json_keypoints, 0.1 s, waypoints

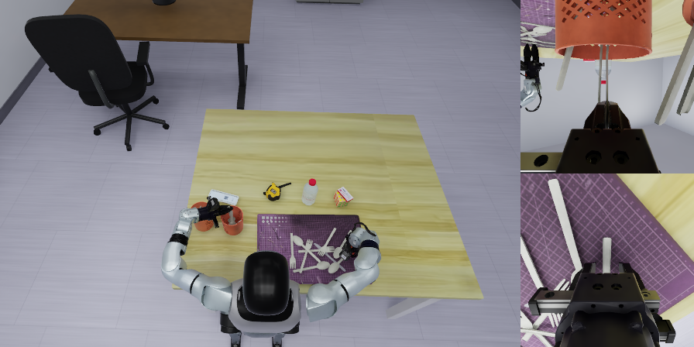R 267 -320 16, 0 0 -100, -67 -74 0, 29. L 348 170 163, 45 -84 -31, 88 47 0, 1. Camera -184 20 1184, 57 4 -82, 9 -100 1
{"right": {"points": [267.3, -320.2, 135.7, 284.0, -302.0, 15.7, 250.8, -338.2, 15.6]}, "left": {"points": [294.2, 270.9, 199.6, 357.7, 175.4, 162.9, 338.9, 165.3, 162.9]}}

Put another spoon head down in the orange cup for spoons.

{"right": {"points": [267.6, -319.2, 135.6, 274.9, -312.1, 15.6, 261.3, -326.8, 15.6]}, "left": {"points": [295.0, 270.9, 200.4, 375.4, 184.5, 162.9, 321.2, 155.8, 163.1]}}
